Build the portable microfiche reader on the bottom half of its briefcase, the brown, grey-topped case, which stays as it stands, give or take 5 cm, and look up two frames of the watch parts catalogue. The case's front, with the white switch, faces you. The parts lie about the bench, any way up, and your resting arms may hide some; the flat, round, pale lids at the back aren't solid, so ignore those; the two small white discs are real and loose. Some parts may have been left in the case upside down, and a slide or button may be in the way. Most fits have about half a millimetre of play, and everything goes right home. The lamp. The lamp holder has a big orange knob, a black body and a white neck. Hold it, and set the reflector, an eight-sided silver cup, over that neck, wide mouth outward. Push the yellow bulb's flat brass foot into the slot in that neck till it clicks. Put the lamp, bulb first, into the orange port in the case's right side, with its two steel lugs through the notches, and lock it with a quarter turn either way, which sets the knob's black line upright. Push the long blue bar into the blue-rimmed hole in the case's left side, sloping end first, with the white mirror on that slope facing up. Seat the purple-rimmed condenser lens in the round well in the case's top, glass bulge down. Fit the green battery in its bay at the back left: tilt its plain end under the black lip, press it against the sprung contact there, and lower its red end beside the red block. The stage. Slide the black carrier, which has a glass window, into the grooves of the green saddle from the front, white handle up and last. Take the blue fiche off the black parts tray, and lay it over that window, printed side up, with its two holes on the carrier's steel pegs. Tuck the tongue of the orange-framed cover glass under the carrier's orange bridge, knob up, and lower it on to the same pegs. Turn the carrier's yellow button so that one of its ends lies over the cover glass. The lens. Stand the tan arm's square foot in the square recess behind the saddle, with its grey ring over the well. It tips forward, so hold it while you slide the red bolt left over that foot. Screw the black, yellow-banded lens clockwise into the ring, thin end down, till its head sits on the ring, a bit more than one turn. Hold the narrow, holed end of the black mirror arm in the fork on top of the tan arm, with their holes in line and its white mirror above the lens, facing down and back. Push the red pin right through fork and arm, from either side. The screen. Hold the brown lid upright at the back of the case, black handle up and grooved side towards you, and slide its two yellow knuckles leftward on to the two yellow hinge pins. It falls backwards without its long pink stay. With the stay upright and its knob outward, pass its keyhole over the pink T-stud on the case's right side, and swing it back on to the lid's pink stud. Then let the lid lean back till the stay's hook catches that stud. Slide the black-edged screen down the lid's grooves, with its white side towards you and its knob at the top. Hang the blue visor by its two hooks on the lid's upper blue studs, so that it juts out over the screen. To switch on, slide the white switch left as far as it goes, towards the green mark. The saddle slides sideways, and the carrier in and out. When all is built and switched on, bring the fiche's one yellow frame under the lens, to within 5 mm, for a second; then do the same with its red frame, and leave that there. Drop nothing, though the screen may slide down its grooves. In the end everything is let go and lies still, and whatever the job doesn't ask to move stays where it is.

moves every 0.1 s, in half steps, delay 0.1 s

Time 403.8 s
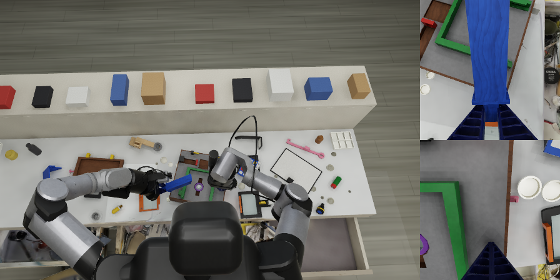C566 R517822336498600501598502482002e572747304 L459810333558581508516499401016e390702294

R504504498
R504502496
R504502496
R504504498
R504504498
R506480494
R506456492
R490442497494510506500
R480440503487520511500e507464520
R478454507485524515500e511466519
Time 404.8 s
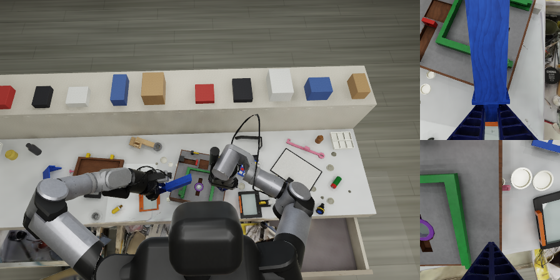C566 R518815333497600496597502477002e573745305 L459810334558581508516499401016e390702294

R477466511487526517500
R476472507485528519540
R476470507483528519540
R476472507483528519531e510486505
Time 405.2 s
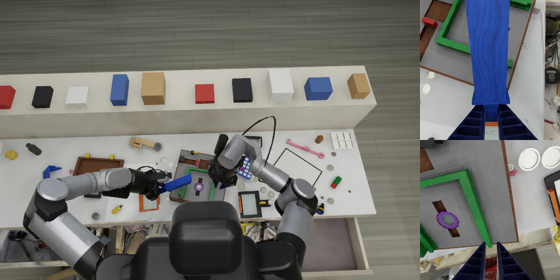C566 R513808334483598487590510458025e575741307 L459810334558581508516499401016e390702294

R474472507483528519512e512486503
R478472507485526515500
R476470507485526517500
R476470507483528519500
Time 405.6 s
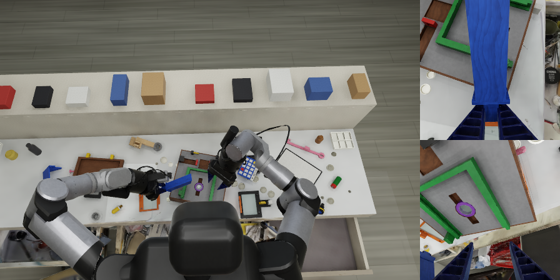C566 R508802335468592480578514439046e577740307 L459810334558581508516499401016e390702294

R476472507483528519500
R476472507483528519500
R476470507483528519500
R476470507483528517500
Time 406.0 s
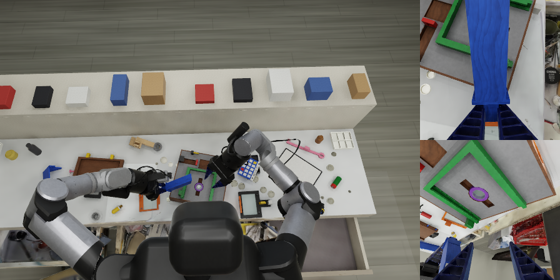C566 R503797336451584476562514423046e578742305 L459810334558581508516499401016e390702294

R476470505485526517500
R476470505485526519500
R476470505483528519500
R476470507483528519500
